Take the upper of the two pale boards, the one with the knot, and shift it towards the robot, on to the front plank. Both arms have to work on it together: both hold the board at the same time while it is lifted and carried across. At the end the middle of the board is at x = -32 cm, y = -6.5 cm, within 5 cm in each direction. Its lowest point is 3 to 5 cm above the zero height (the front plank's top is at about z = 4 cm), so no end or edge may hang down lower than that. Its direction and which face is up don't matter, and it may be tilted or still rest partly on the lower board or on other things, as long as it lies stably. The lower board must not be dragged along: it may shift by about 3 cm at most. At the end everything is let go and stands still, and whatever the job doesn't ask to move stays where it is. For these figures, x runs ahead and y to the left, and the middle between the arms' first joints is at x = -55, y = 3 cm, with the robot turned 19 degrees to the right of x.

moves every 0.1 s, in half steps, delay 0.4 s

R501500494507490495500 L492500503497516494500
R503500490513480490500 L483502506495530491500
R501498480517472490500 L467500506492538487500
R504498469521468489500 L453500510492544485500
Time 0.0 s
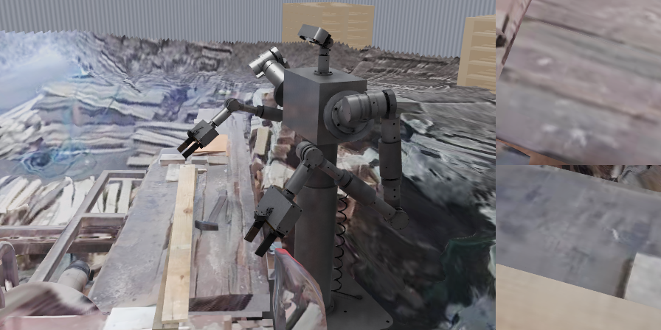C520 R428683786427561470464502593078e565660840 L504683581446582480465500594078e613676616

R505496459522466487500 L435498513490550485500
R504496453524464485500 L427500514490554483500
R505496447524460485500 L419500515489556481500
R506494441524458485500 L412498518489558481500
R506494441526458484500 L408496518489560481500
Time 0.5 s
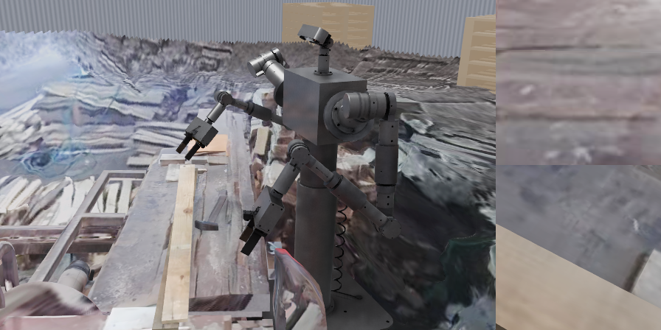C520 R430683781441573466444494583078e545666848 L496683584451587492499508600078e601675600

R506494441528458484500 L408500518489560479500
R504494441526458482500 L408500518489560479500
R506494441526458482500 L412498518489560481500
R507500447524458485500 L421502517490556483500
R506504451524460485500 L427506516489554481500
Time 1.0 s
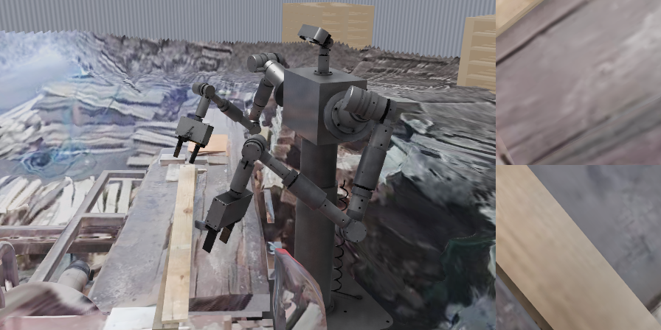C520 R433684768467590470417488554078e504670846 L474685588469595506554513583078e571667580

R505512459522464485500 L439516512490552483500
R506520467520466485500 L449522511490548485500
R503528477519470487500 L467528508492542485500
R502530488517474490500 L482532504492536487500
R501530492509484493500 L492530501495522493500
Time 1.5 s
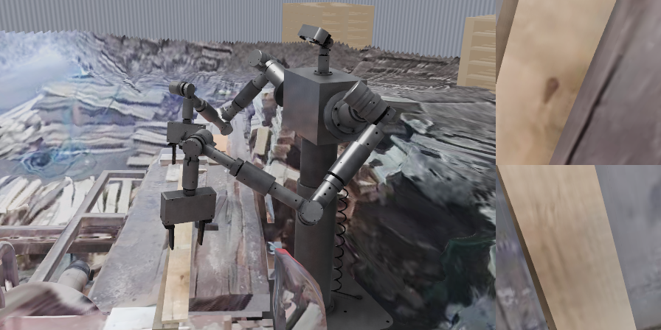C520 R435685754492599486401495516078e473666830 L453687593491599507592505539078e541651575

R501528496503492496500 L498528502499510496500
R502520500 L500522500
R502514498 L500516500
R502508498 L500508502
R502502498 L502504500
